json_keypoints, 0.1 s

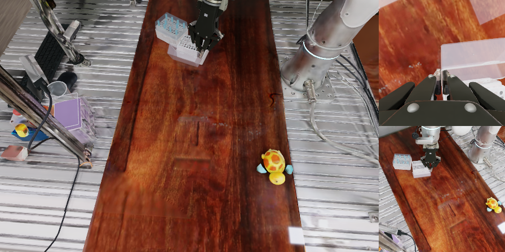R 405 -6 96, 15 20 -97, 90 -42 6, 2. Camera 399 597 691, 4 -45 -89, -100 -7 0
{"arm": {"points": [386.6, -29.9, 212.5, 395.1, -1.3, 95.8, 415.0, -10.6, 97.0]}}

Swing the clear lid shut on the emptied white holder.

{"arm": {"points": [385.9, -45.0, 214.5, 399.5, -8.7, 100.5, 417.5, -17.6, 101.6]}}
